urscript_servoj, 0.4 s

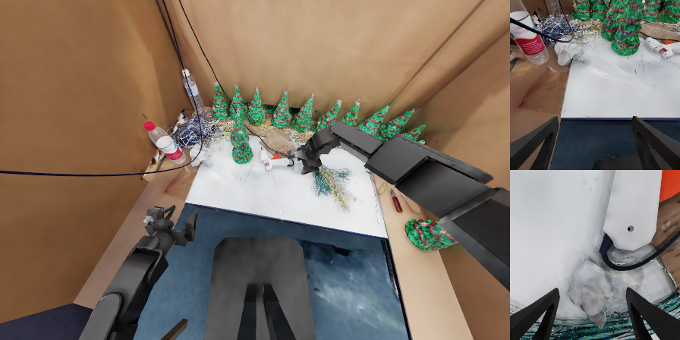R joints -46 29 61 -62 -20 65 44, 559 -191 27, 0 16 -99, 99 11 2, 72. L joints -44 -14 9 123 15 -9 -19, 330 251 128, 87 -15 -47, -16 -99 0, 77. Torso joints 27. Base. Camera 217 27 589, 50 0 -87, 0 -100 0
servoj([-0.8008, 0.5100, 1.0626, -1.0761, -0.3499, 1.1316, 0.7638]) # right
rq_move(70) # right
servoj([-0.7612, -0.2356, 0.1616, 2.1541, 0.2634, -0.1632, -0.3249]) # left
rq_move(58) # left
set_torso([0.027])
set_base([0.000, 0.000, 0.0000])

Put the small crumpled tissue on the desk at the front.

servoj([-0.7966, 0.4986, 1.0727, -1.0523, -0.3174, 1.1258, 0.7208]) # right
rq_move(84) # right
rq_move(57) # left
